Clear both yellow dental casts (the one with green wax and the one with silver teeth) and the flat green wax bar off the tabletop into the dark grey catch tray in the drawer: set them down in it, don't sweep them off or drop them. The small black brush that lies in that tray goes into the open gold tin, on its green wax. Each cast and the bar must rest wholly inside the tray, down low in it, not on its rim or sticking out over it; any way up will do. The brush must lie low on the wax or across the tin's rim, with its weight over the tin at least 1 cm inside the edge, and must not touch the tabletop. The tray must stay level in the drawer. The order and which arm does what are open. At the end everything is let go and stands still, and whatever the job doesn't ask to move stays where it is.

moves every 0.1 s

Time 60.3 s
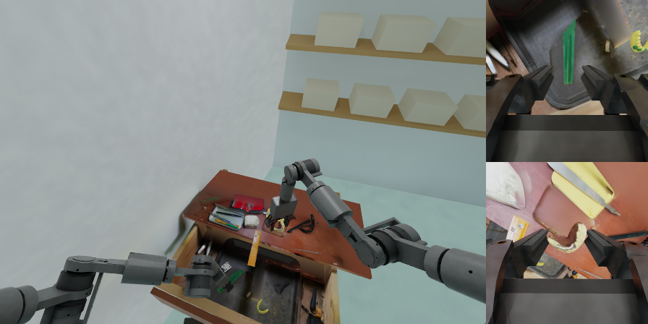C545 R539717366500600500595500531057e577625301 L479753323511598515566504425045e403633293 E500545

Re505501502
Re505501502
hold
hold
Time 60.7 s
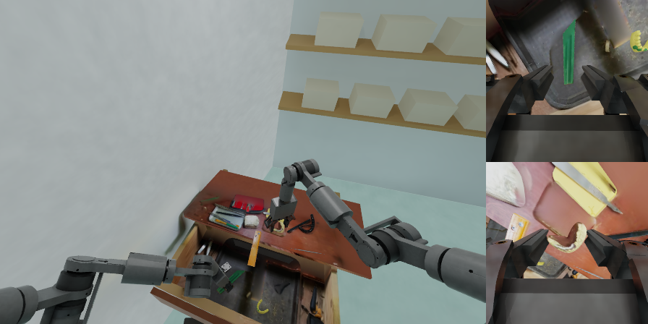C545 R539717365500600500595500531057e578625301 L479753323511598515566504425045e403633293 E500545

hold
hold
hold
hold
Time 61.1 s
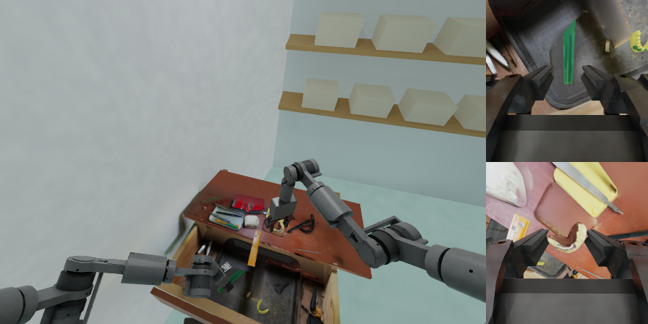C545 R538717365499600500595501531057e578625301 L479753323511598515566504425045e403633293 E500545

hold
R496505473497496498500e497506488
R487515412489486494500e491518461
R480516369484478492500e487523443
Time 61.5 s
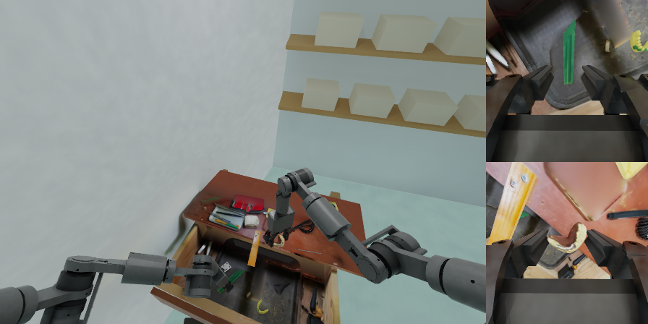C545 R537719350504600493592499539057e577629294 L479753323511598515566504425045e403633293 E500545

R483508388486482494500e489517450
R493501450494492498500e495506477
R499500490
hold
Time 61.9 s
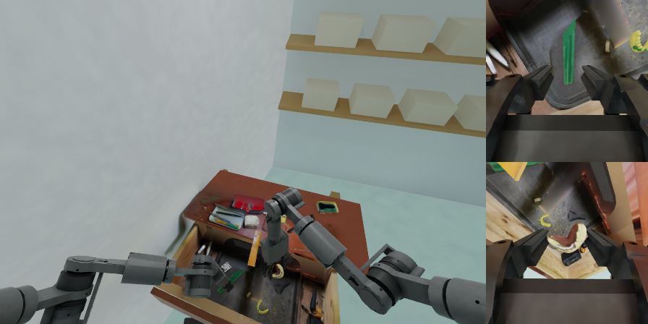C545 R532722321512598482584500554057e574633281 L479753323511598515566504425045e403633293 E500545

hold
hold
R500504500e501500499
R500519501502498502500e505503496
R501536501504496503500e510507491
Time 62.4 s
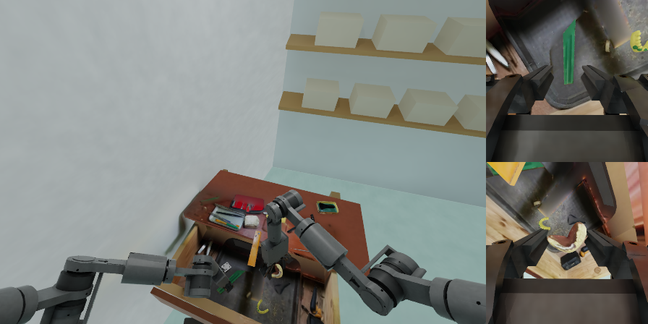C545 R532725322510598484583500555057e574634281 L479753323511598515566504425045e403633293 E500545

R503548499505496504500e513509488
R505555495506495505500e516510484
R508559492506494505500e517510483
R509554490506495504500e516509484
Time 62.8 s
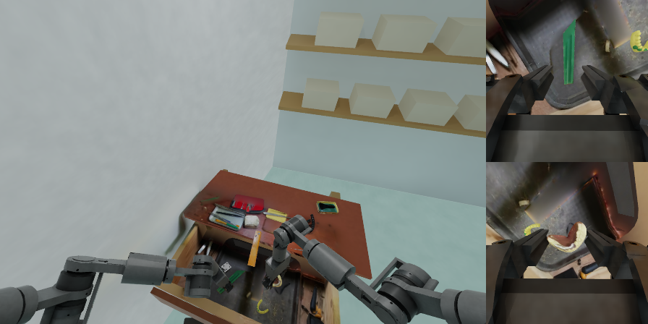C545 R534751320503600494578501562057e581638274 L479753323511598515566504425045e403633293 E500545

R510546489506496504500e515508485
R508534490504497503500e512506487
R506520493502498502500e507503493
R502507497e503501496
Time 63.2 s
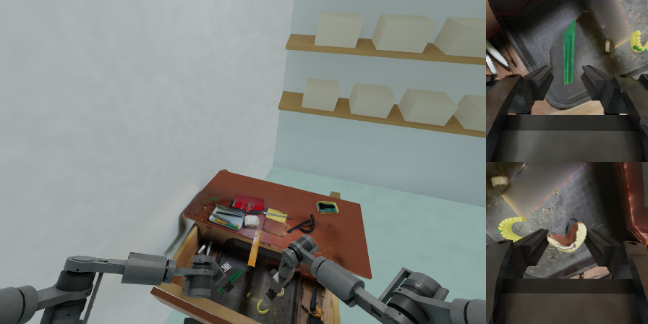C545 R537763316500600499575501566057e585640270 L479753323511598515566504425045e403633293 E500545

R501501499
hold
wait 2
R499502500
R499505500
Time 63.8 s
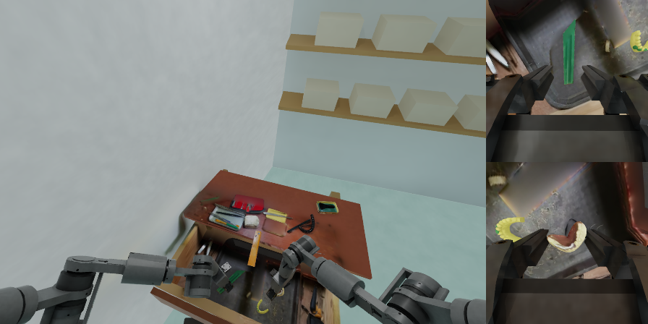C545 R538764316500600500575500566057e585640270 L479753323511598515566504425045e403633293 E500545

R500505499
R500503500501501500500
R499503500
R499504500
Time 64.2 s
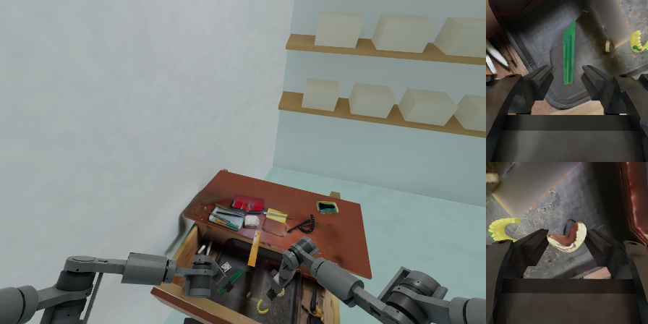C545 R538766316500600500576500565057e585640271 L479753323511598515566504425045e403633293 E500545

R500504499e503499507
R500503500e503499507
R501502501
R500503501
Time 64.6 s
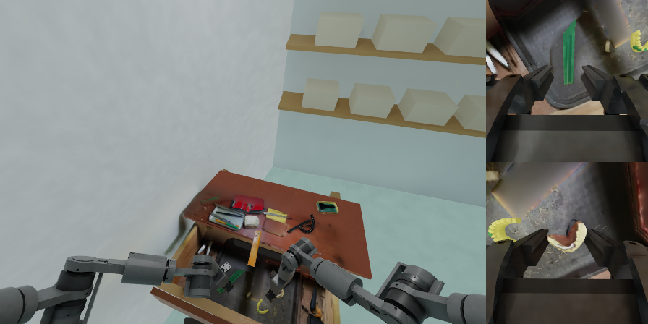C545 R537768316500600500576500565057e585640272 L479753323511598515566504425045e403633293 E500545

R499503500
R499503500
R500504501
R500503500
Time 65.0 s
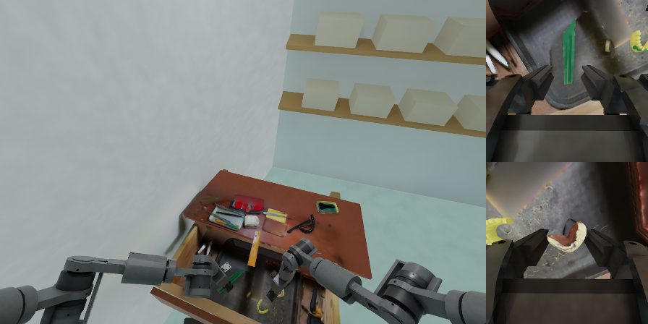C545 R538770316500600500576500565057e584639274 L479753323511598515566504425045e403633293 E500545

hold
hold
hold
hold
R500499500500500500518
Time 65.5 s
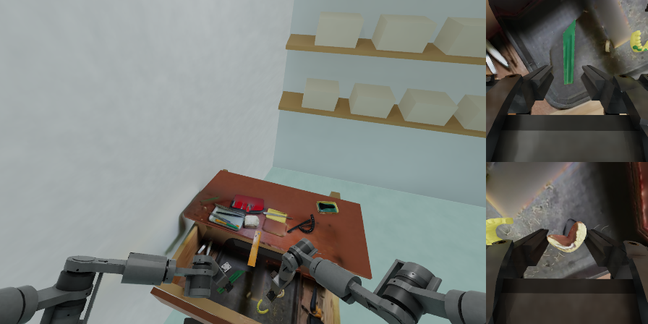C545 R538770316500600500576500565058e584639274 L479753323511598515566504425045e403633293 E500545

R500499500500500500518
R500500500500500500514
hold
hold
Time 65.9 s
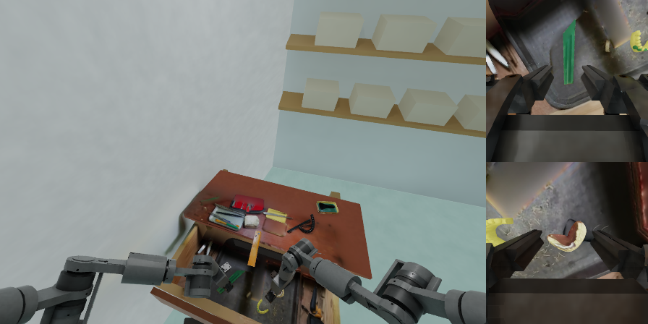C545 R538770316500600500576500565073e584639274 L479753323511598515566504425045e403633293 E500545

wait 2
R500494500
R500489500
R501488501
R501489499
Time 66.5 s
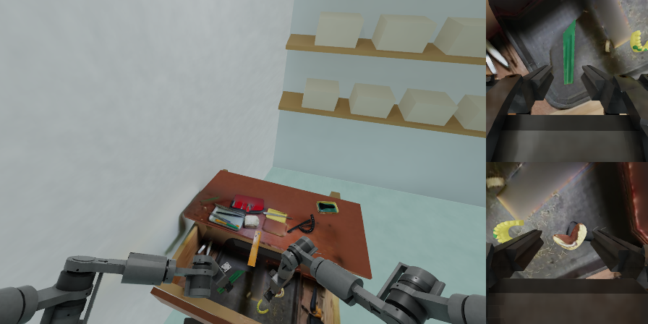C545 R536766316499600501576500565073e585640272 L479753323511598515566504425045e403633293 E500545

R501489499
R501488500
R501488500
R501489499e510502501
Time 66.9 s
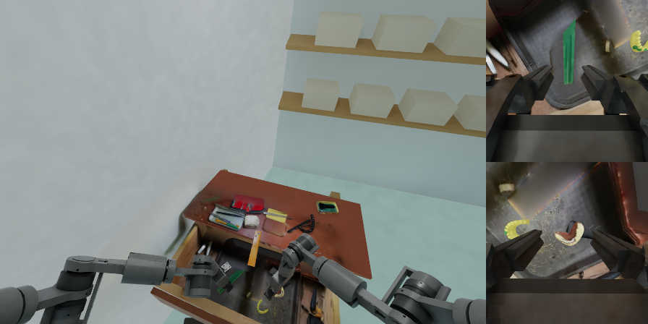C545 R536760316499600501576500565073e588641270 L479753323511598515566504425045e403633293 E500545

R501489499e510502503
R500488501
R501488501
R501489499
